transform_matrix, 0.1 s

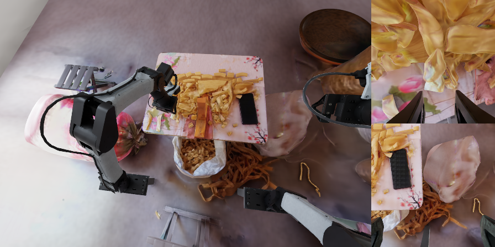R 271 -356 323, 49 -1 -87, -1 -100 1, 98. L 341 142 48, -9 -23 -97, -24 -94 25, 33. Camera 55 5 731, 32 9 -94, 11 -99 -5
right matrix: 0.873 -0.011 0.488 0.271 -0.005 -1.000 -0.014 -0.356 0.488 0.009 -0.873 0.323; gripper: 0.098
left matrix: 0.967 -0.236 -0.094 0.341 -0.252 -0.940 -0.229 0.142 -0.034 0.245 -0.969 0.048; gripper: 0.033

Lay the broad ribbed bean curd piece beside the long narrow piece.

right matrix: 0.872 -0.011 0.489 0.271 -0.005 -1.000 -0.013 -0.356 0.489 0.009 -0.872 0.323
left matrix: 0.964 -0.252 -0.081 0.345 -0.264 -0.939 -0.222 0.142 -0.020 0.235 -0.972 0.039; gripper: 0.034
